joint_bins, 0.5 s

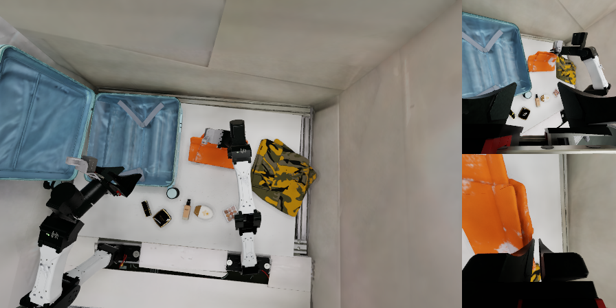R joints 11 142 142 -56 -23 -70, 582 -160 121, 43 48 -77, 90 -15 40, 10. L joints -14 79 96 -43 14 -25, 360 162 370, 79 -44 -42, -22 -85 47, 95. Camera 321 -192 1170, 16 1 -99, 9 -100 1

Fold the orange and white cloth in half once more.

128 110 78 185 141 117 108 128 128 128 128 128 128 255
